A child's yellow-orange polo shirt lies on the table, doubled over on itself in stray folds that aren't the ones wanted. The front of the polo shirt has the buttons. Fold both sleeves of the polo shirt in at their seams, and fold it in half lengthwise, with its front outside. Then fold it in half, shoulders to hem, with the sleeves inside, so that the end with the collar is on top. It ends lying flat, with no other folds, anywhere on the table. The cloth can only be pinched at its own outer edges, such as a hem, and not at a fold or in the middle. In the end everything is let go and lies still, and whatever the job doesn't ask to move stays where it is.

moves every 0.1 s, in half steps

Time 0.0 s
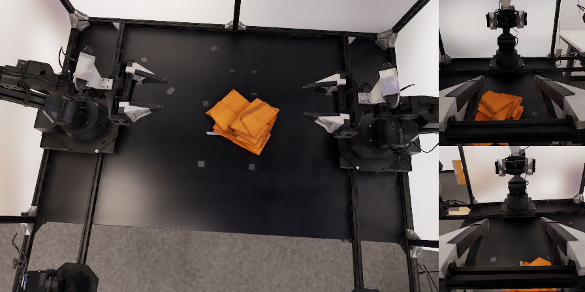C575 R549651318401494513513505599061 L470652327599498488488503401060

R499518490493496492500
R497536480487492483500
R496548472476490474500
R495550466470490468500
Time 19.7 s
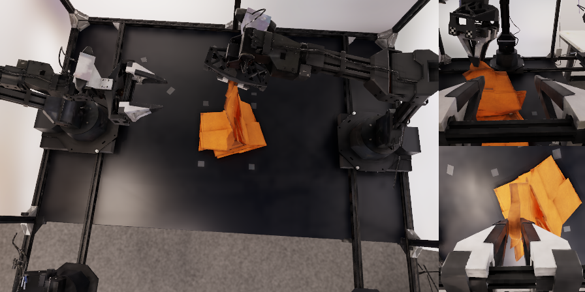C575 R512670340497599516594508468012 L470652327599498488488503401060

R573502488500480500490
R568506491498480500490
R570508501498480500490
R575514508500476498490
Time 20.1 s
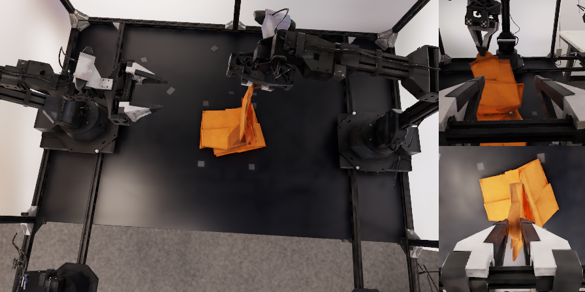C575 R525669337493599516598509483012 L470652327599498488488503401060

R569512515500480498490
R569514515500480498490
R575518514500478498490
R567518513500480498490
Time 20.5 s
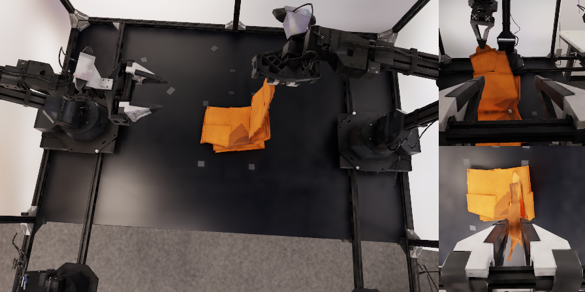C575 R538669339490598516599510499012 L470652327599498488488503401060

R567526513498484498490
R569536513498486498490
R565538511500488496490
R563544511500490496490
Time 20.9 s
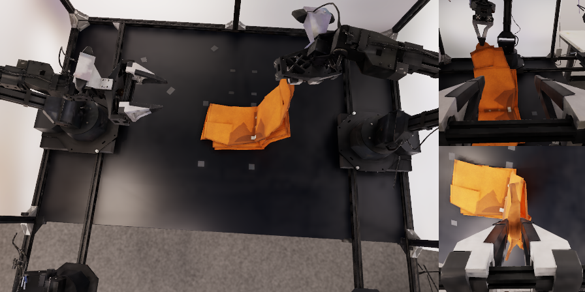C575 R550671340487598516599511510012 L470652327599498488488503401060

R563554509500490496490
R557552512498494496490
R557558510498496496490
R559562510498498496490
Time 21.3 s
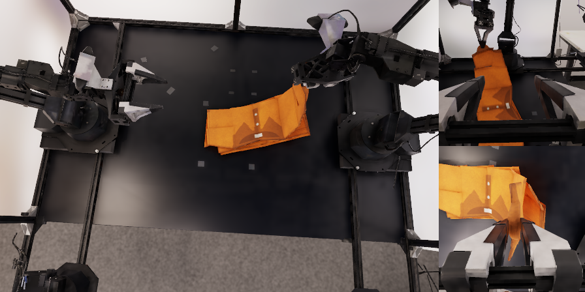C575 R561678341485598516598512516012 L470652327599498488488503401060

R553562508498498496490
R551566510500500496490
R551574510500500496490
R545568509
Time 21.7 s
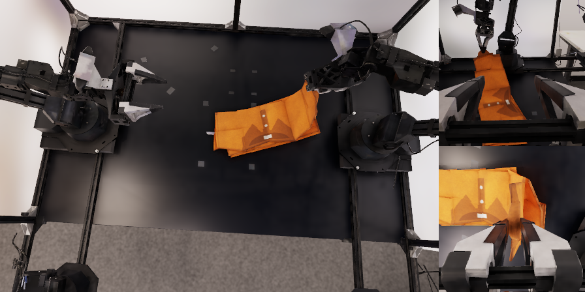C575 R571686342483597518597513519012 L470652327599498488488503401060

R545572507498500496490
R545580507498500496490
R541574507
R541578507498502496490
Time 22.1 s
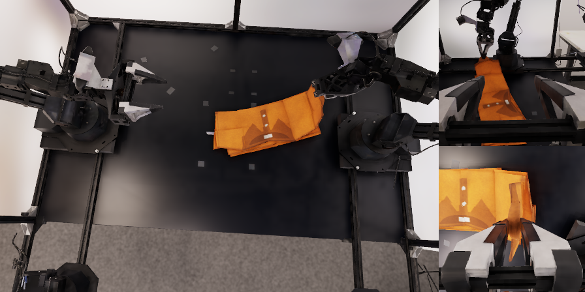C575 R578697343482596520597514521012 L470652327599498488488503401060

R540584505498500496490
R536578503
R534576503496502496490
R530574502496502496490
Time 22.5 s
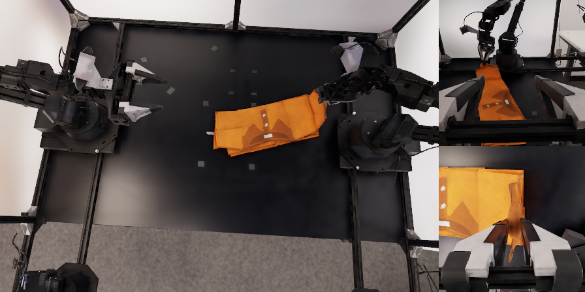C575 R584707344480596522596515523012 L470652327599498488488503401060

R526570500
R522560500496502496490
R516546497496502494490
R514542497494502494490
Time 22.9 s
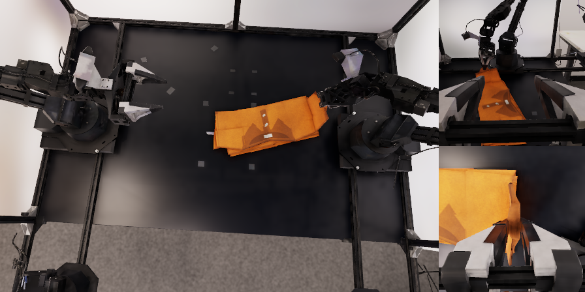C575 R586714345479595523596516524012 L470652327599498488488503401060

R512540497494502494490
R512540497494504494490
R512538495494504494490
R512536495492502495490
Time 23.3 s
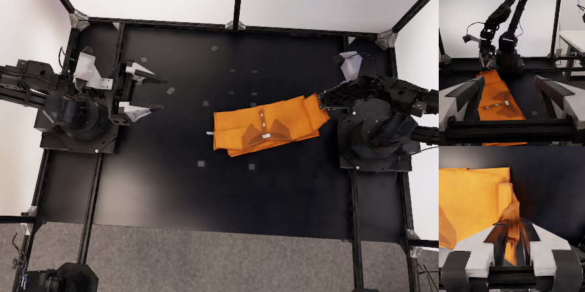C575 R587717345478594524595516525012 L470652327599498488488503401060

R512536495491502493490
R512536495492504495490
R514534493491504493490
R515532491491504491522
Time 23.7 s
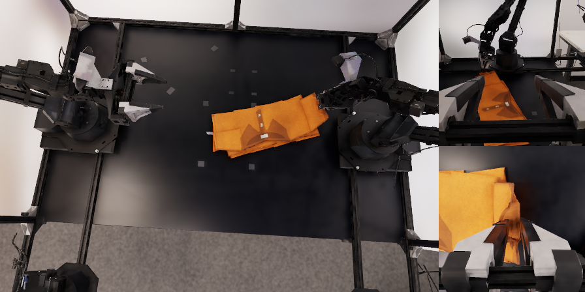C575 R587719346476594525595518525013 L470652327599498488488503401060

R515530489489502491522
R515528489489502491517
R510520493491502493500
R510520493491504493500
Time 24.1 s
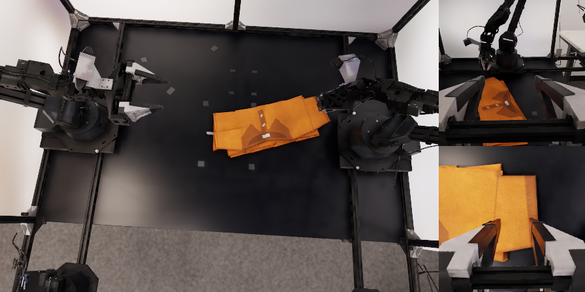C575 R588721345479595523596515525032 L470652327599498488488503401060

R506514496494504494500
R504508498
hold
hold
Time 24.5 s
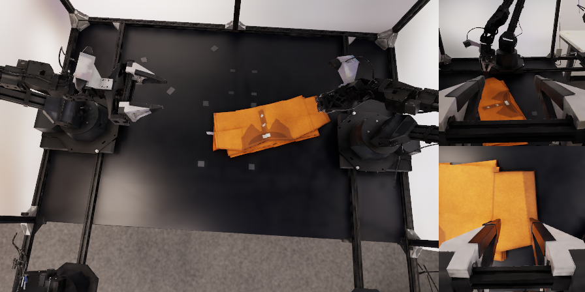C575 R589722344481596521596514523032 L470652327599498488488503401060

hold
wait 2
R502486498500488500500 L514520495501502512500
R502472494500476500500 L527542490500502524500
R498462494500466500500 L541556487501502536494
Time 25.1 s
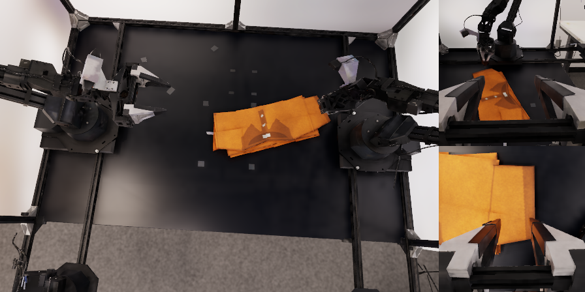C575 R590721343481596518594513532032 L473657326599508487487501401059

R491458493500460500500 L547558482503502540494
R487460491498458500500 L551560482503502542493
R483462489498458502500 L551560482503502544500
R481466485498456502500 L551558482503502544494
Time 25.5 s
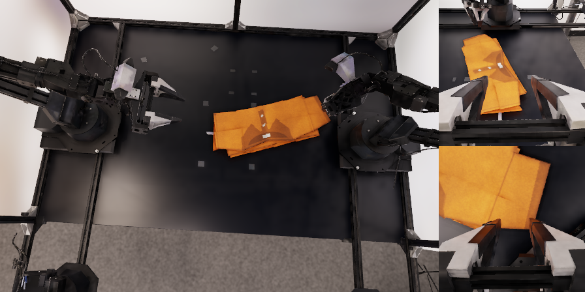C575 R589716340479597511582512556032 L481670323593534486485499401051

R477468484500456502500 L551558484503500542495
R475472482500456502500 L553558482503500542493
R472478478500454502500 L553558482505500542495
R479484484500468502500 L535530487506502526500
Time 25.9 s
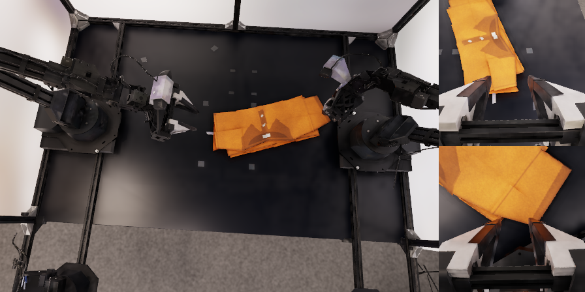C575 R587713336477597505566512574032 L489683320580558486485496401044

R479488484498470502500 L535530489504502524495
R475488482498464502500 L543538489500502530495
R479490486500470500500 L535530489500502522500
R477490484500470502500 L537530489498502524495
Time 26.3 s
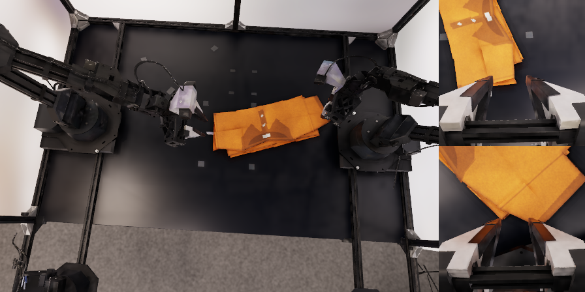C575 R584713333478598499552512585032 L495692318568572485484495401039

R475492482500464502500 L543538489498502528500
R477492486500470502500 L536530493500500522500
R477494484498470502500 L538532493498500524500
R474496480498464500500 L546538493496502528500
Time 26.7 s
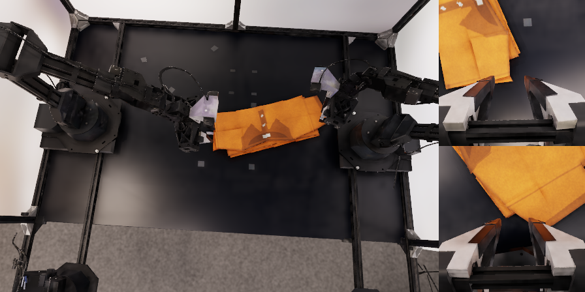C575 R582714330480598495535512593032 L500701315554583484484491402036

R477496484500470502500 L540530495496502522500
R477496482500468502500 L540534497494502523500
R475498482498464502500 L544538495492502527500
R477498486498468502500 L538530497494502523500
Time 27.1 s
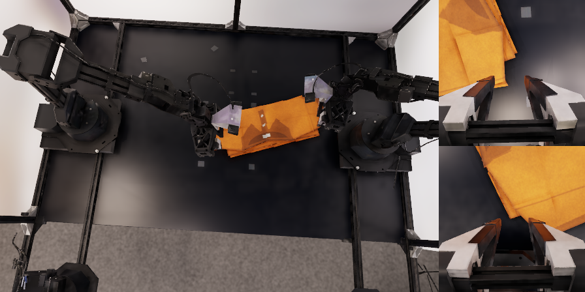C575 R580715327483598490517513598032 L506712312537591480484485403036

R475500484498468502500 L536532497492502525500
R477502484500466502500 L536534497490502525500
R477500484500470502500 L530528500490502521500
R477504486498468502500 L524520502491502515500
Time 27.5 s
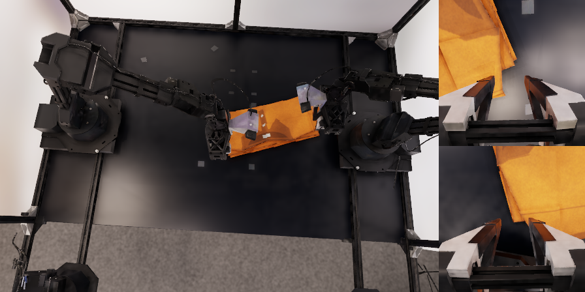C575 R578717324486598486499514599032 L510722310521594474485477404036

R477506486498466502500 L520514504493502511500
R479504488498470504500 L516510505495500508500
R479506488500470504500 L515494507
R479506490500468504500 L513482507
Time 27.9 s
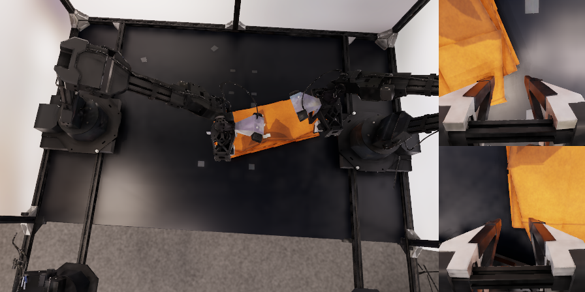C575 R576719322490598482481516597032 L511727309514595472486474404036

R481506487498468502500 L511476509
R485506491498474502500 L511474509500500494500
R486506495500478504500 L511474509500500494500
R486508495500480504500 L511474509500500494500
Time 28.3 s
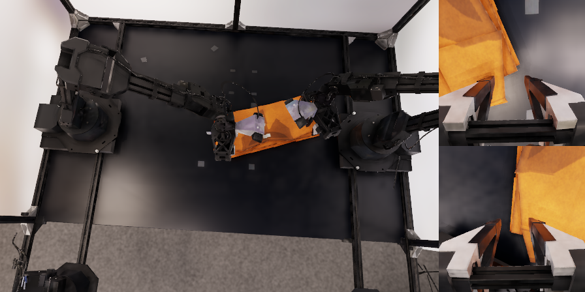C575 R575722321494598480467517593032 L511727310514595472486474405036

R486508495500480504500 L509476507500498494500
R488502495500486502500 L506478504
R488496497500492504500 L504484502
R490492497 L502492500
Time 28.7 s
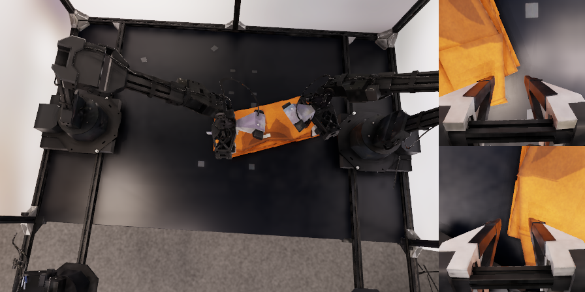C575 R575724320495598480462517591032 L512724310516595472486474405036

R490492499 L502496500
R490492499
R490492499
R490492499
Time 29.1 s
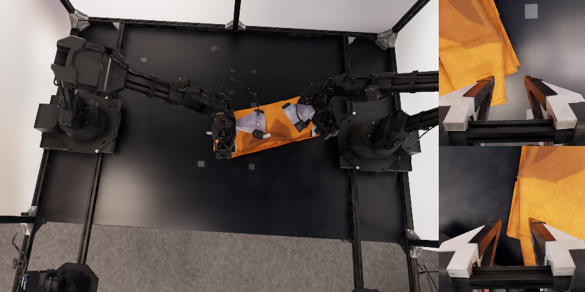C575 R574723320495598480461517591032 L512724310516595472486474405036

R494494498
R498496498
hold
hold
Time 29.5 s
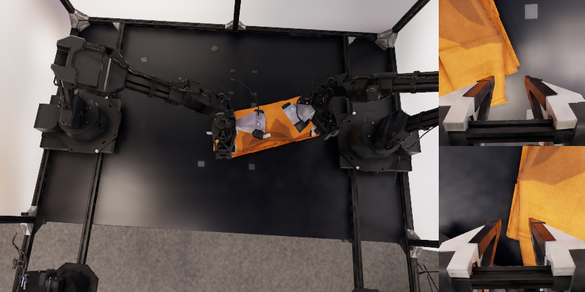C575 R574723320494598480460516590032 L512724310516595472486474405036

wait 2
R498510500 L500512502
R496520502498502498500 L502522506
R496524502 L502526506
R498522502 L496530504
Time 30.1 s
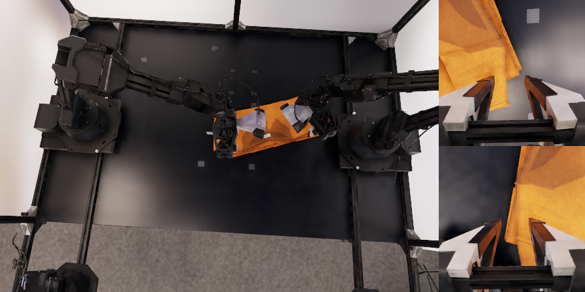C575 R573725320494598479460517590032 L514724311518594472486474404036

R500518502 L494532502
R504518502 L492532501
R508520499 L488536501
R512522499 L486538503500502506500
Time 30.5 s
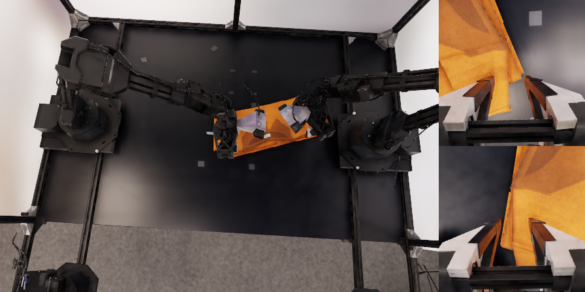C575 R571727321493598479460516590032 L514726311519594472485474405036

R514518497 L486534503500502506500
R516518497 L482532501500502506500
R520520497 L480534503500500506500
R520518497 L480532503500500506500
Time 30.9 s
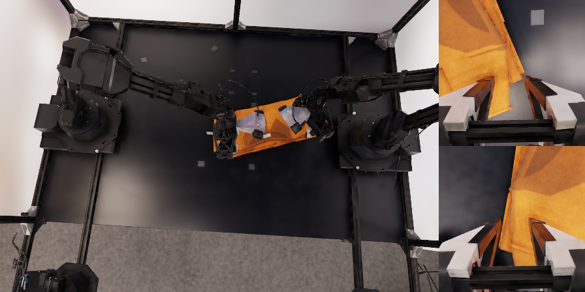C575 R571728321492598480459515590032 L514728311520594471485474405035

R518516497 L480530503501502508500
R518514497 L480528501501502508500
R518514497 L480528503501502508500
R520514497500502494500 L480528503501502508500
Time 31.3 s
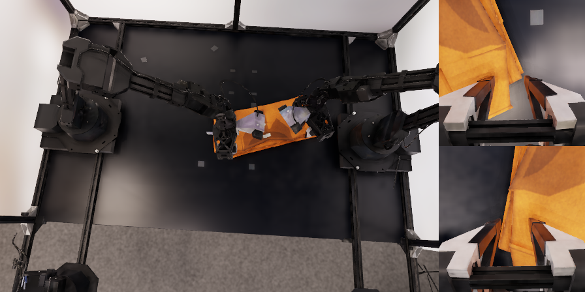C575 R571728321491598480460515590032 L514728311520594471485473405035

R520514497500502494500 L480528503501500508500
R520514497500502494500 L482526503501500508500
R520514497498502494500 L482526503501500508500
R520514497498502494500 L484524503501500508500
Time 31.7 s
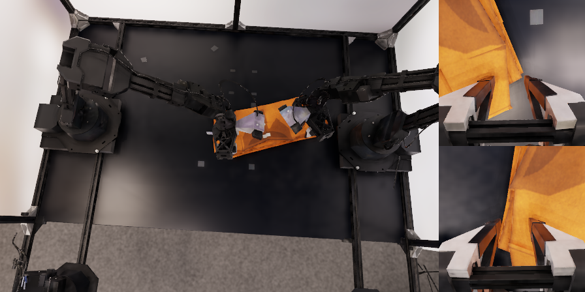C575 R571728321491598480460515590032 L514728311520593471485473405035

R520514497498502494500 L484526505503500508500
R520514497497502492500 L484526505503500508500
R520514497499502492500 L482526503501500508500
R520514497500502494500 L482526503501500508500
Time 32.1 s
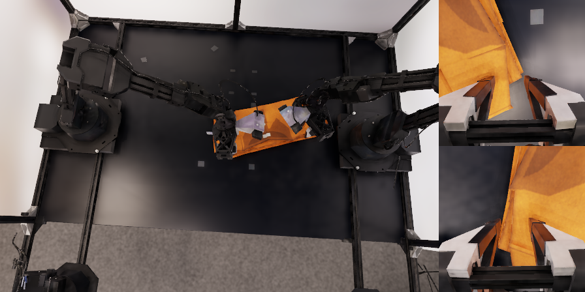C575 R571728321491598480460515590032 L514728311520594471485473405035

R520514497498502494500 L482526503501500508500
R520514497498502494500 L484524503501500508500
R522514496497502492500 L484524503501500508500
R520514497499502492500 L484524503501500508500
R520514497499502492500 L482526503501500508500
R516502497498500494500 L488506503501500508500
R510490497498500494500 L492488503503500508500
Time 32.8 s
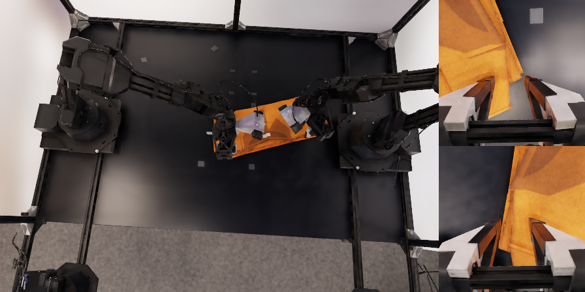C575 R572728321491598480460515590032 L513728311518594471485473405035

R512492497498500494500 L494490502502500506500
R506494500 L500492502
L502494500
L502494500
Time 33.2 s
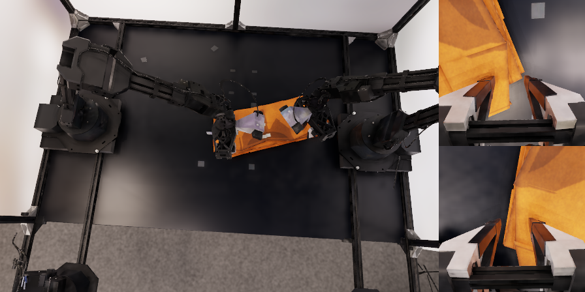C575 R573728320494597478460517590032 L513728311516594471486474405035

L502494500
L502494500
L504494500
L502496500
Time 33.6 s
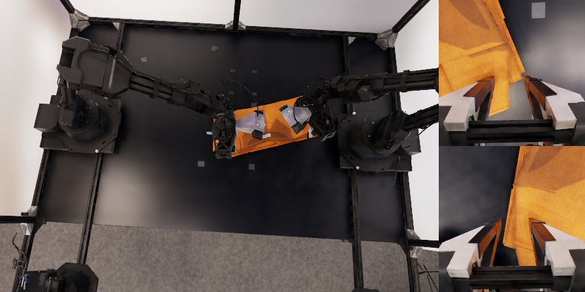C575 R573727320494598479460517590032 L513728311516595472486474405035

hold
L502496498
L502496498
L502496498
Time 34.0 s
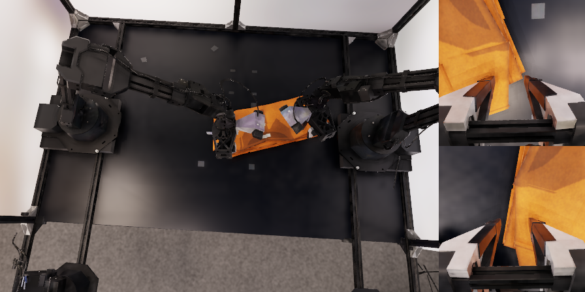C575 R573727320494598479460517590032 L513727311516595472486474405035

hold
hold
hold
R500500502500500500467 L500500498500502500465
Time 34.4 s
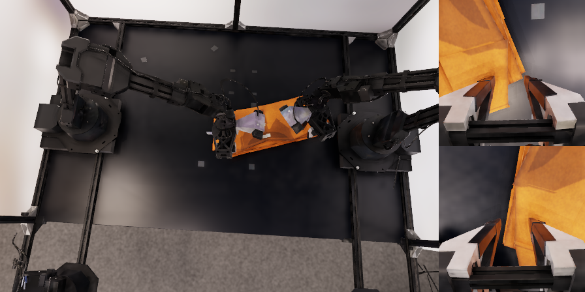C575 R573727320494598479460517590025 L513727311516595472486474405028

R500500502500502500467 L500500498500502500465
R500500502500502500481 L500500498500500500479
R500500500500500500489 L500502500500500502489
R500500500500500500489 L500502500500500502489
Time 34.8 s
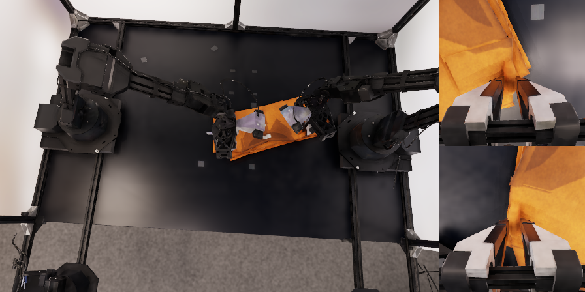C575 R573727320494598479460517590012 L513727311516595472486474405012

R500500500500500500489 L500500500500500500489
hold
hold
hold
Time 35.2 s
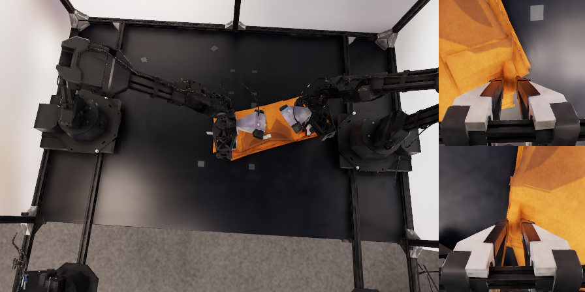C575 R573727320494598479460517590012 L513727311516594472486474405012

hold
hold
hold
R487476487 L487478489498500498490
R474452474498502502490 L474454478498500496490
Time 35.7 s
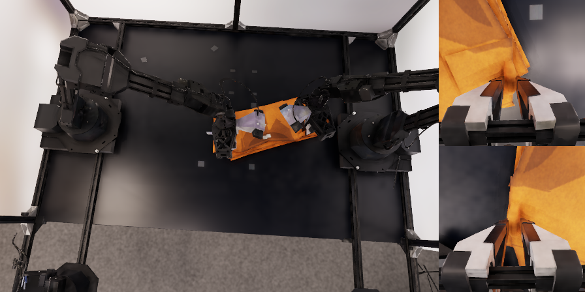C575 R572725320493598479462517591012 L512725311517594471486473405012

R464426453492504507490 L459424463493500488490
R457412437487506511490 L448412450491500483490
R456404427481512513490 L442410448486496479490
R456400425479516514490 L442410448482492477490
